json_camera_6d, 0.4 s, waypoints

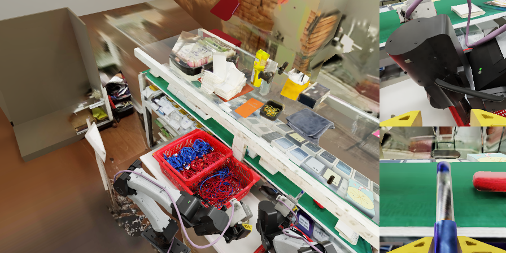R 412 319 1068, 78 -33 54, 62 52 -59, 14. L 192 325 893, 89 10 45, 28 65 -70, 32. Camera 1126, 0 -73 -68
{"right": {"position": [0.412, 0.319, 1.068], "rotation": [0.088, -0.792, -0.604, 0.623, 0.517, -0.587], "gripper": 0.014}, "left": {"position": [0.192, 0.325, 0.893], "rotation": [0.364, -0.750, -0.553, 0.280, 0.654, -0.703], "gripper": 0.032}}

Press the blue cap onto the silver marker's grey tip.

{"right": {"position": [0.449, 0.306, 1.100], "rotation": [0.086, -0.798, -0.597, 0.634, 0.506, -0.585], "gripper": 0.000}, "left": {"position": [0.192, 0.325, 0.893], "rotation": [0.364, -0.750, -0.553, 0.280, 0.654, -0.703], "gripper": 0.032}}
